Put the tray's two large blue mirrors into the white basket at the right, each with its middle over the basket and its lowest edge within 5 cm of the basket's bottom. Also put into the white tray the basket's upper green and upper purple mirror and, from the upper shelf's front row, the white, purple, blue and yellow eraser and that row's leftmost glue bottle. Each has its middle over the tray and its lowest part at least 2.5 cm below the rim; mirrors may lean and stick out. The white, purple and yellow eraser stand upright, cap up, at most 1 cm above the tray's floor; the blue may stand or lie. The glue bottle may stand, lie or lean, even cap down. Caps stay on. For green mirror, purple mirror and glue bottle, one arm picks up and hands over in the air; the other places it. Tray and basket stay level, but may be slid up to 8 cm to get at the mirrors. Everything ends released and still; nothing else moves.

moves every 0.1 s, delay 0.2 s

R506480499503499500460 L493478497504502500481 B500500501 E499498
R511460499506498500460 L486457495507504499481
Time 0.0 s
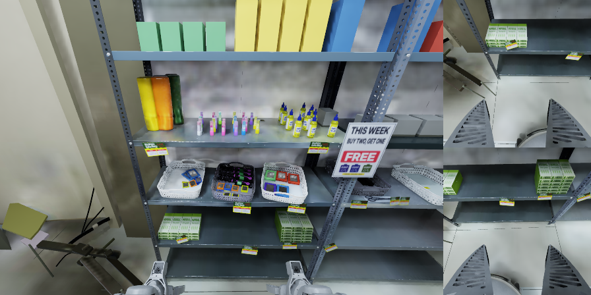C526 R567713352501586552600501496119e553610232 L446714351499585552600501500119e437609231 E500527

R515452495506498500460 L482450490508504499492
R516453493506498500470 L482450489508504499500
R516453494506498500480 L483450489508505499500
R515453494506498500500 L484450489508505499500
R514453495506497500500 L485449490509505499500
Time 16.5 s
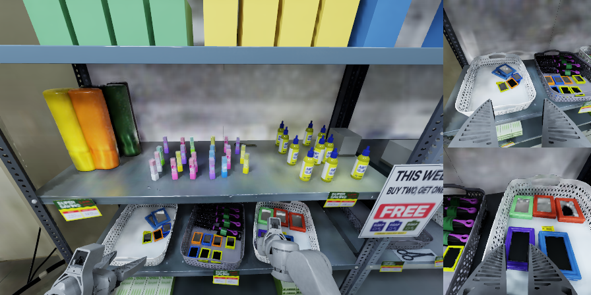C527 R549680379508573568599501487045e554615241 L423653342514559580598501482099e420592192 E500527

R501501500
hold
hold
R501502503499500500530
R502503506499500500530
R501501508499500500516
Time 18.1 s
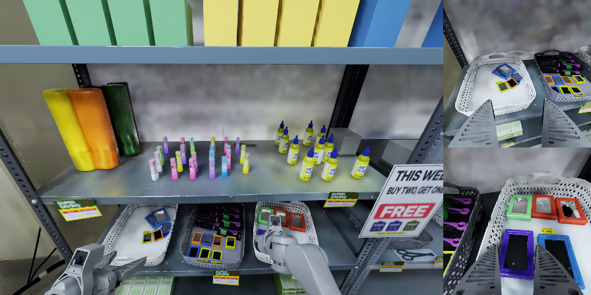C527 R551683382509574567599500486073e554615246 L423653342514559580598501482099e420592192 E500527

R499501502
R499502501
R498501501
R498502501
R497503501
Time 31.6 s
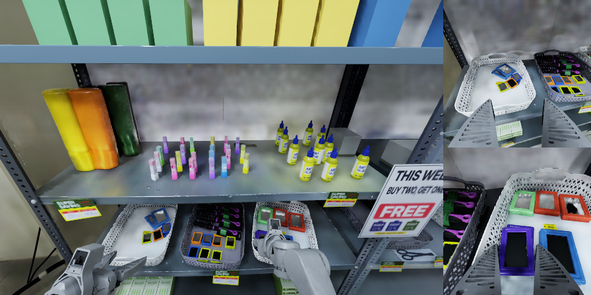C527 R549684379506574567600501491075e547614243 L423653342514559580598501482099e420592192 E500527

R499500501
R499501501
R498502501
R498502501
R498502501
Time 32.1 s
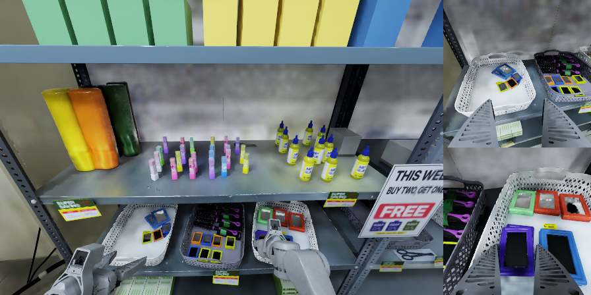C527 R549685380506574567600501490075e548614243 L423653342514559580598501482099e420592192 E500527

R498501501
R498500501
R498499501
R498499501
R498499500
R498499500
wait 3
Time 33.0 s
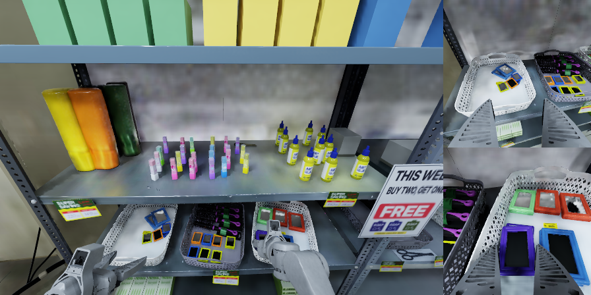C527 R549686380506574567600501491075e548614243 L423653342514559580598501482099e420592192 E500527

hold
R500500500500500500488
R500500500500500500488
R500500500500500500490
R500500500500500500490
R500500500500500500490
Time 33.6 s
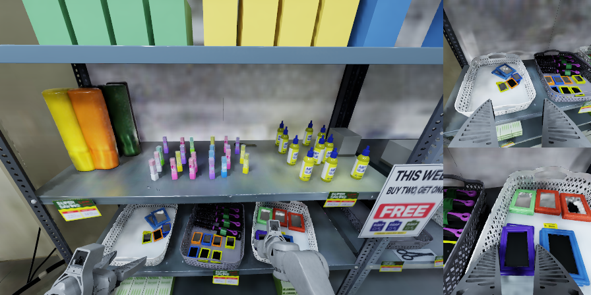C527 R549686380506574567600501491073e548614243 L423653342514559580598501482099e420592192 E500527

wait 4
R500494500
R500487500
R504478494505493501490
R507472488509487502490
R515475480510485500490
R517475480510485500490
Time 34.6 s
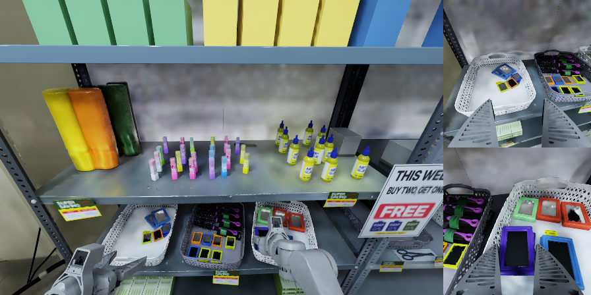C527 R548678379499571571600503498073e553614239 L423653342514559580598501482099e420592192 E500527

R516475480510485500490
R515474480510485500490
R514474479510484501490
R513474479510484501490
R508488486506491500490
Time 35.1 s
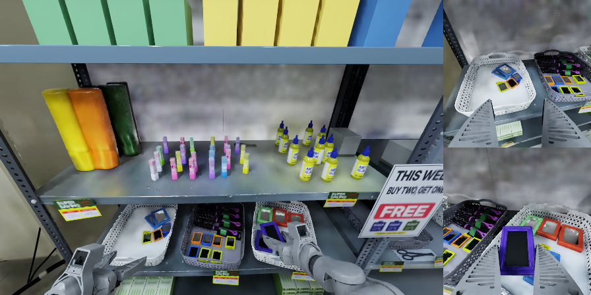C527 R554663371477555580596502526073e578611221 L423653342514559580598501482099e420592192 E500527

R504501493
R502502498
R502501499
R502501499
R502501499
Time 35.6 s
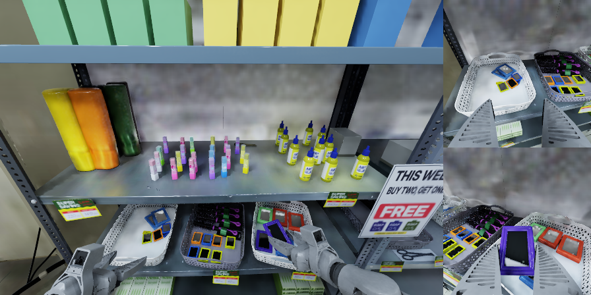C527 R556658367468549581593500537073e587607215 L423653342514559580598501482099e420592192 E500527

R502500499
R502500500
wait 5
R491496502500497500490e503501504
R464486505502489500490e508502515
R430473506503478501490e515503529
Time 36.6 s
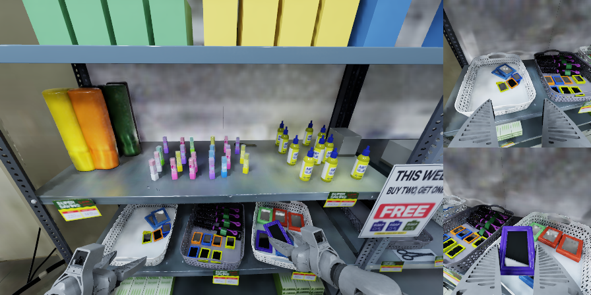C527 R556658367467550580593500537073e588607216 L423653342514559580598501482099e420592192 E500527

R408464499504469500490e521502542
R405462487504464497490e526499552
R413469470503461493490e530492557
R434480457502460489490e533485559
R462493449499463486490e533478557
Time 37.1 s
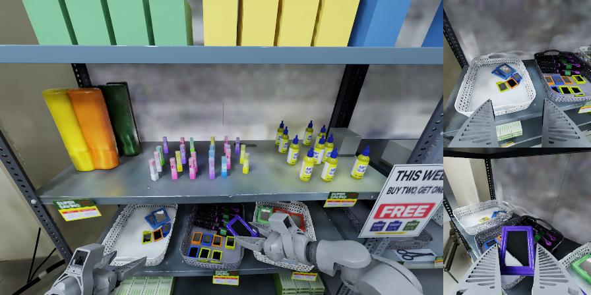C527 R516646361433548557564499577073e596606232 L423653342514559580598501482099e420592192 E500527

R490502449497468483490e531473552
R512507455496473483490e528471544
R525508464496479484490e523472534
R528507476497486487490e518476524
R520503488498492492490e511485514
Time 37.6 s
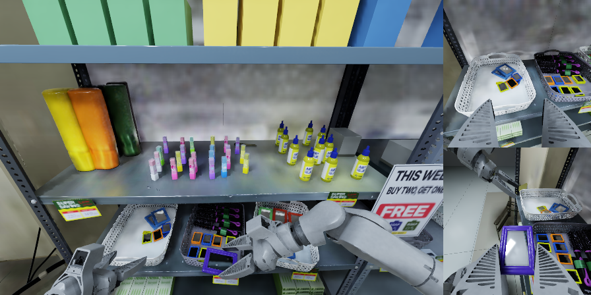C527 R503646333426567507508498600073e610596256 L423653342514559580598501482099e420592192 E500527

R510501497499497496490e504493507
R503501501
R501502500
R500502499
R500502499
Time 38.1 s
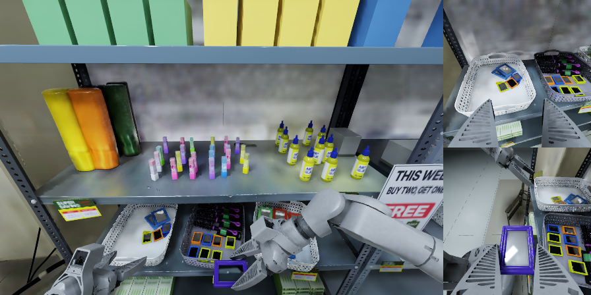C527 R509646328433574498498501600073e615590262 L423653342514559580598501482099e420592192 E500527

R500502499
hold
hold
L509497505500503499500e497502505
L534489517502509497500e492507516
L567478530505518496500e485513531
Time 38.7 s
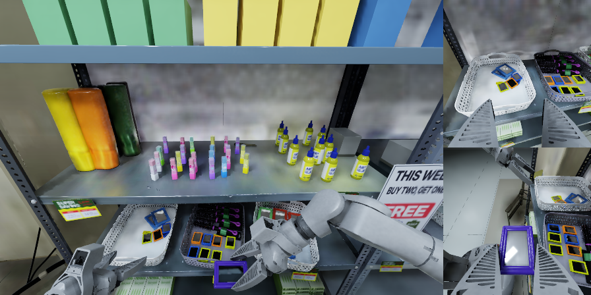C527 R509647328433574498498501600073e615590262 L423653342515559579598501481099e419592194 E500527

L593468534507527495500e478516546
L607461529508533497500e473515559
L612459516508537499500e470510569
L606464498506540503500e469502576
L587474482504540507500e469492579
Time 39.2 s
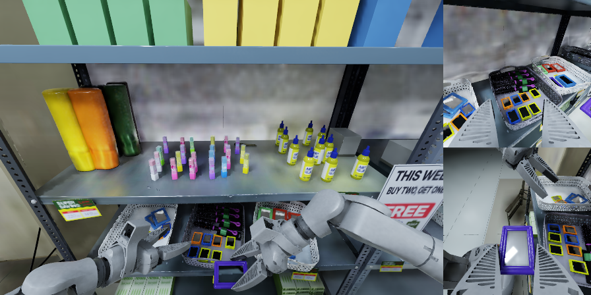C527 R509647328433574498498501600073e615590262 L468641354553550569581496441099e410597213 E500527

L562487470502538511500e470482576
L534501465500534515500e473474569
L509510466499529517500e477468560
L490513472498523517500e480466548
L479513479497518515500e484468537
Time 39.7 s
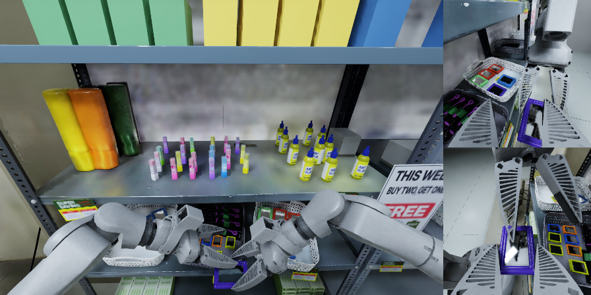C527 R509647328433574498498501600073e615590262 L506635337578559521524503403099e396592247 E500527

L476510487498512512500e489474526
L482505496499506508500e493483515
L491502500500502504500e497493507
L496500503
L498500501
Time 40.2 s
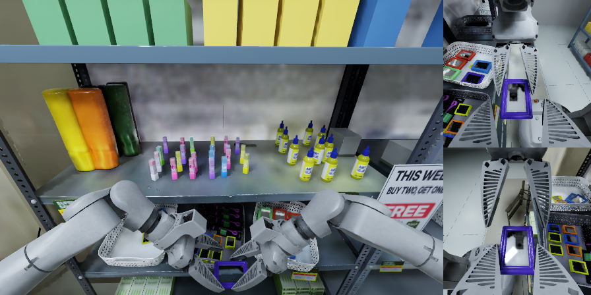C527 R509647328433574498498501600073e615590262 L500640327567574500500500400099e390580262 E500527

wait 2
L498507501e499498501
L498520501501500503500e497494503
L498524500501500503500e497493504
L498511501e498495502
L499502501
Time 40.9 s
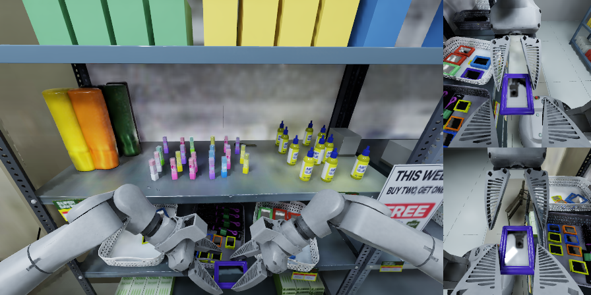C527 R509647328433574498498501600073e615590262 L499646327565576500500501400099e390579263 E500527

hold
hold
hold
L501500500500500500463
L501500500500500500463
L500500500500500500481
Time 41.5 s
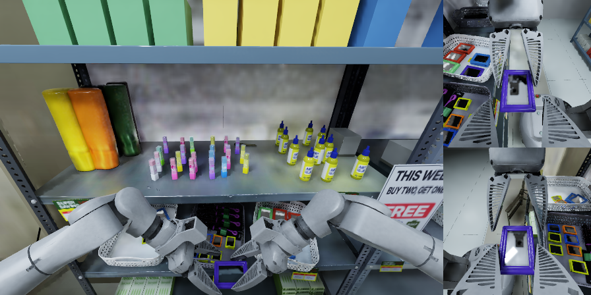C527 R509647328433574498498501600073e615590262 L498647328564577501500501400090e389578264 E500527

L500500500500500500492
L500500500500500500492
L500500500500500500492
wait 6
L500500500500500500514
L500500500500500500508
hold
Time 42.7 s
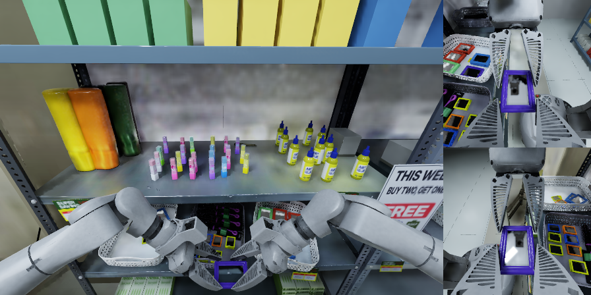C527 R509647328433574498498501600073e615590262 L498647328564577501500501400072e389578264 E500527

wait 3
L501501500
L501502500
L501502500e496491505
L502503501e496488507
L498501503
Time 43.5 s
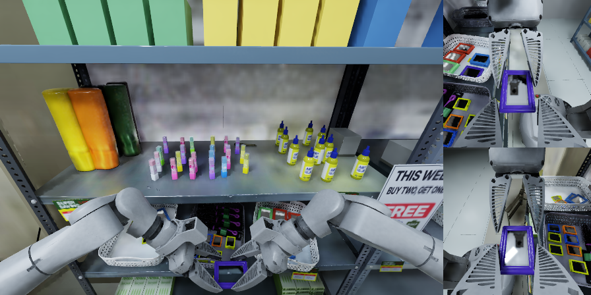C527 R509647328433574498498501600073e615590262 L499648327564577500500501400078e389577264 E500527

L498500502
hold
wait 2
L500500501500500500484
L500500501500500500484
L500500500500500500489
